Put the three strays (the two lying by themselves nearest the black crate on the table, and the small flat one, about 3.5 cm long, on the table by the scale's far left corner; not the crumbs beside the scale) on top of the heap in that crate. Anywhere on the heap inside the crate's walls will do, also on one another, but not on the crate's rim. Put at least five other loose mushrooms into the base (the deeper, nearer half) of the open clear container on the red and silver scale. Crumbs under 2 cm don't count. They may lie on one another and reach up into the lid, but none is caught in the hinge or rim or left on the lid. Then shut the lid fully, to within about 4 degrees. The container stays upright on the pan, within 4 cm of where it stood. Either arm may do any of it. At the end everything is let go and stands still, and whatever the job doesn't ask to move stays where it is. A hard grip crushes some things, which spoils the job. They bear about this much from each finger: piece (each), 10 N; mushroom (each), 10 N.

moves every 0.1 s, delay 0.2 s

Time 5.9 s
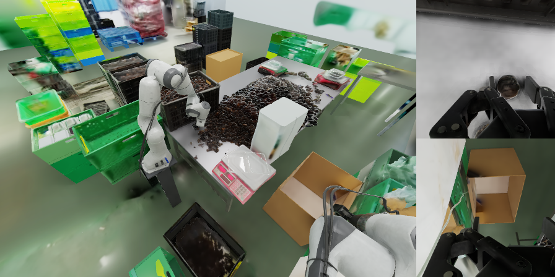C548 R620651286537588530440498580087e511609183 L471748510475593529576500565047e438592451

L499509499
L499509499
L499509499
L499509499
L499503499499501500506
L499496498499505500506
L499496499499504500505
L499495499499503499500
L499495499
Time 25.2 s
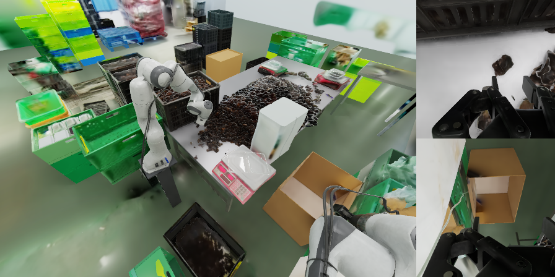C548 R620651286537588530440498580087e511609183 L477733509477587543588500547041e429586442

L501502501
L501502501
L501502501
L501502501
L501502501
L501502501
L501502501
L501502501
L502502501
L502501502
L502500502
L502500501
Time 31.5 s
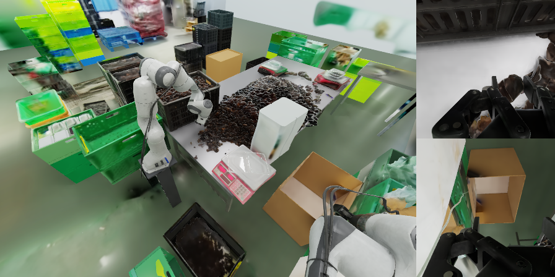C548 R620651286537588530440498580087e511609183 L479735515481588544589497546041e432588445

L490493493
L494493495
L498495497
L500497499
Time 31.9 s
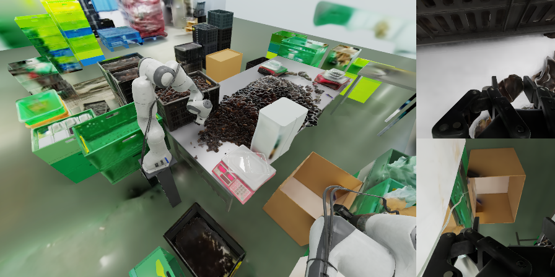C548 R620651286537588530440498580087e511609183 L476735513478588543589500546041e430587444

hold
hold
L501502501
L501502501
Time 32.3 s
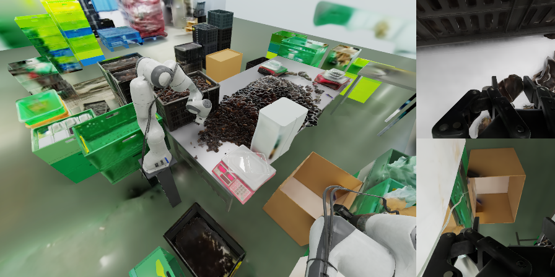C548 R620651286537588530440498580087e511609183 L475733512478588543589500546041e428586443

L501502501
L501502501
L501502501
L501502501
L501502501
L501502501
L501502501
L501502501
L501502501
L502501501
L502501502
L502500502
L502500502
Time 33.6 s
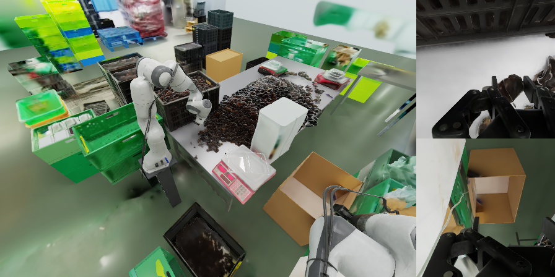C548 R620651286537588530440498580087e511609183 L475733512477588543589500546041e429587443

hold
hold
L500492501
L499484501
L498470502
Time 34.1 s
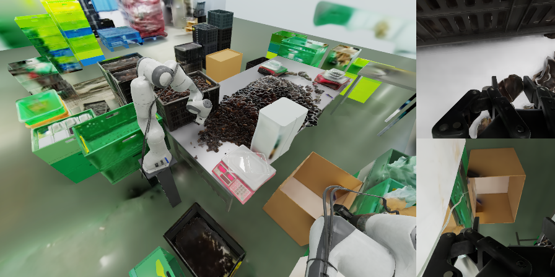C548 R620651286537588530440498580087e511609183 L475733513478588543589500546041e429587443

L496455503
L493437503
L491423503
L489412502
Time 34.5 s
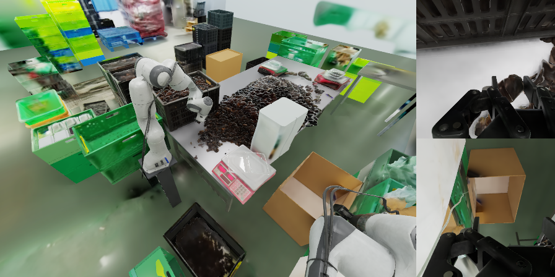C548 R620651286537588530440498580087e511609183 L476728514477588542588501547041e425585441

L488407501
L487407500
L487410499
L487417500
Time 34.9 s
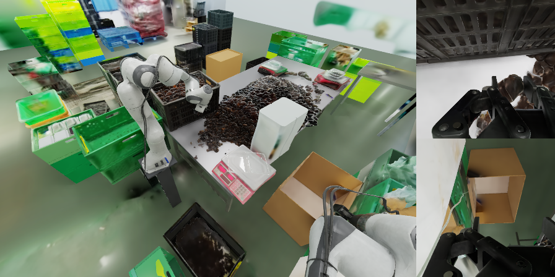C548 R620651286537588530440498580087e511609183 L475705517477588542588500547041e411582431

L487423501
L484433507
L480442514
L472457526
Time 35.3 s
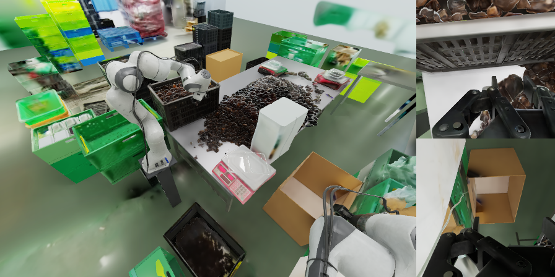C548 R620651286537588530440498580087e511609183 L473681518478588543588499547041e398582422

L464469537
L457482546
L453490551
L456497551
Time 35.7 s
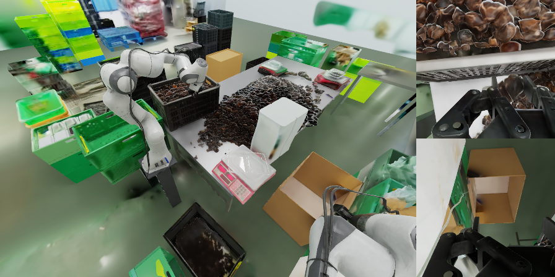C548 R620651286537588530440498580087e511609183 L467668525478588543589499546041e393583420

L462501552
L470512546502502501500
L476521540503502501500
L484528530503502502500
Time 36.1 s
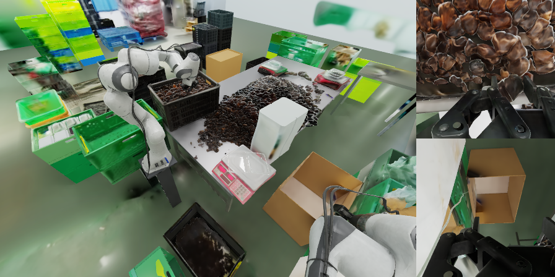C548 R620651286537588530440498580087e511609183 L455667538478589541588500548041e393583422

L490531522502502502500
L494530513502502501500
L495527509
L495521506503501500500
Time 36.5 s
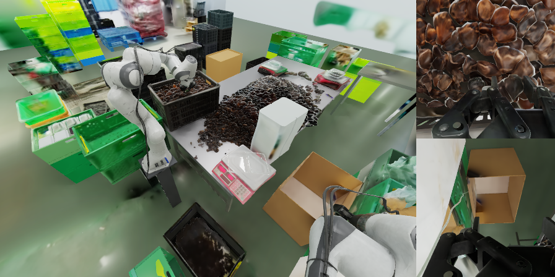C548 R620651286537588530440498580087e511609183 L451674545477588541588500548041e397582426

L494515505503501500500
L494509504503501499500
L495505504503500499500
L494502504503500499500
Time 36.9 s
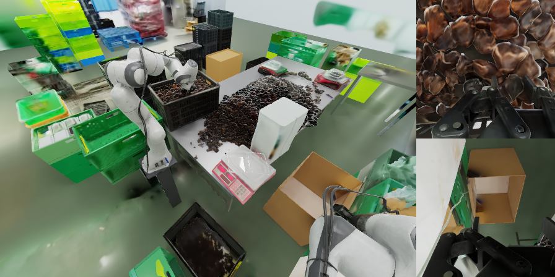C548 R620651286537588530440498580087e511609183 L451681546477588540589502546041e400582429

L494501503503500499500
L494501503503500499500
L494501503503500499500
L495502502
L497501500
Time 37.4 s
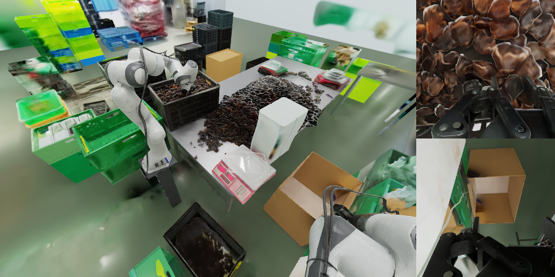C548 R620651286537588530440498580087e511609183 L451681547477588541588502547041e401582429

hold
L500499499
L500498499
L500498499
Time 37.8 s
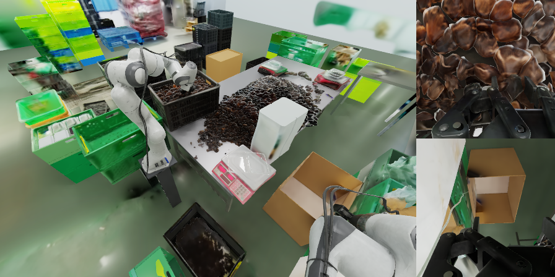C548 R620651286537588530440498580087e511609183 L449682548477588542588501547041e401582429

L500498498
L500499498
L500499499
hold
hold
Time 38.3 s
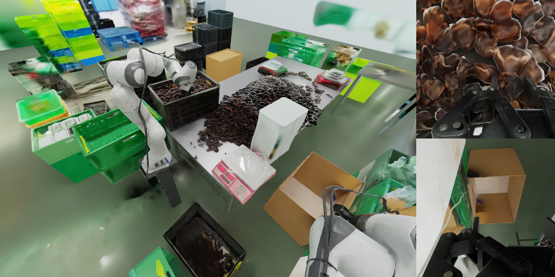C548 R620651286537588530440498580087e511609183 L449682547478588543588500547041e400582428

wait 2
L500500500500500500509
L500500500500500500509
L500500500500500500507
hold
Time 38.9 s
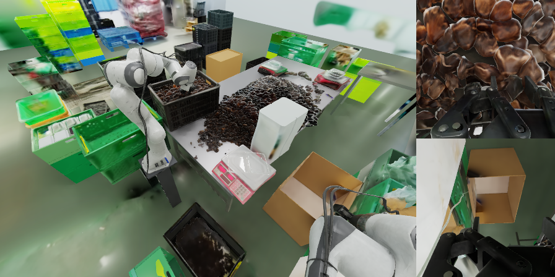C548 R620651286537588530440498580087e511609183 L449682547478588543588500547047e400582428

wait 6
L500492500
L500484500
L502470498
L505458495
